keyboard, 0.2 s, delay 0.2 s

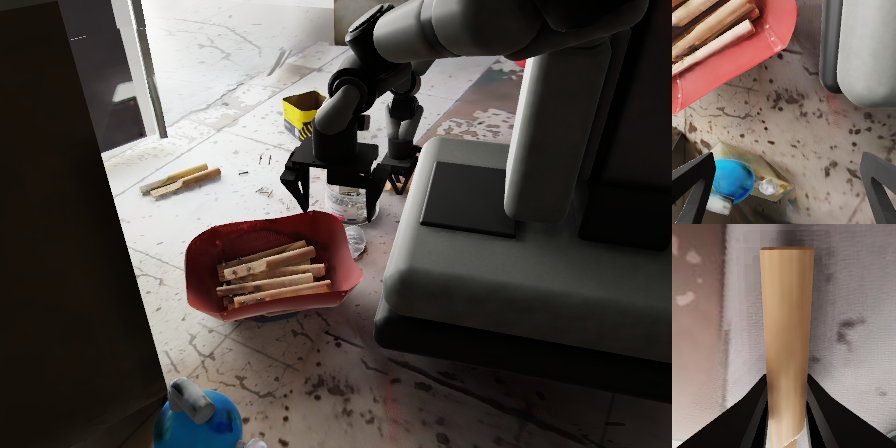R 143 750 1152, 5 100 -2, -34 0 -94, 21. L -3 466 665, 2 100 2, 96 -1 -28, 89. Camera 762, -1 59 80, 100 1 0

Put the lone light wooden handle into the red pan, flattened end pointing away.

R> a6 r34 w3 x20
